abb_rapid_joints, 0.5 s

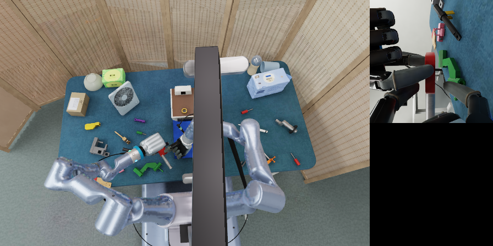R joints 77 -106 54 -62 88 65 -61, 282 100 81, -33 93 -17, 15 -13 -98, 31, tips 3 72 132, 5 126 139, -7 87 84, -25 86 81, -44 91 80. L joints -35 -75 -3 -96 107 48 21, 297 126 86, 5 -18 -98, 50 -85 18, 41, tips -1 62 137, 1 126 145, 11 83 87, 29 84 82, 48 90 80. Camera -38 22 1253, 37 -2 -93, -8 -100 -1
T_ROB_R: MoveAbsJ [77.3,-106.5,53.7,-62.0,87.7,64.6,-61.5], vmax, fine, tool0;
T_ROB_R: g_MoveTo 31.3;
T_ROB_R: Set_thumb [3.1,72.1,131.5];
T_ROB_R: Set_index [5.1,126.4,138.7];
T_ROB_R: Set_middle [-6.9,86.8,83.7];
T_ROB_R: Set_ring [-25.1,86.2,80.7];
T_ROB_R: Set_little [-44.3,91.0,80.2];
T_ROB_L: MoveAbsJ [-35.4,-74.9,-3.0,-96.3,106.5,47.8,21.5], vmax, fine, tool0;
T_ROB_L: g_MoveTo 41.4;
T_ROB_L: Set_thumb [-0.6,62.2,136.9];
T_ROB_L: Set_index [0.8,125.8,144.8];
T_ROB_L: Set_middle [11.1,82.8,87.0];
T_ROB_L: Set_ring [29.0,83.6,82.3];
T_ROB_L: Set_little [47.7,89.6,80.0];

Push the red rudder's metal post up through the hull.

T_ROB_R: MoveAbsJ [78.8,-107.8,53.6,-61.3,86.9,64.0,-60.0], vmax, fine, tool0;
T_ROB_R: g_MoveTo 33.1;
T_ROB_R: Set_thumb [3.1,72.3,131.5];
T_ROB_R: Set_index [5.1,126.1,138.6];
T_ROB_L: g_MoveTo 0.0;
T_ROB_L: Set_index [0.8,125.6,144.7];
